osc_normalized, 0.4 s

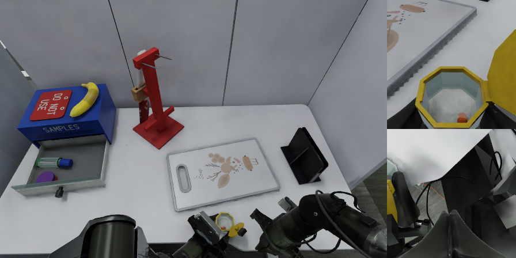R 95 -171 89, -13 34 -93, -74 -66 -13, 0. L 169 -87 14, 60 -65 -46, -74 -68 -1, 51. Camera -11 -10 699, 63 2 -78, 1 -100 -2

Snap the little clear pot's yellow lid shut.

[0.192, 0.171, 0.027, 0.000, 0.000, 0.000, 1.00, 0.000, 0.000, 0.000, 0.000, 0.000, 0.000, 0.78]
